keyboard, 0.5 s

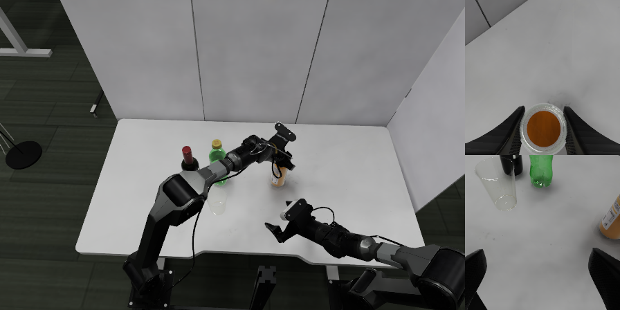R 140 888 378, -58 58 58, 71 0 70, 94. L 170 848 579, 49 77 41, 64 0 -77, 34. Camera 1024, -1 82 57, 100 1 0

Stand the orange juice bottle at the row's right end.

L> d1 f2 s1 x19
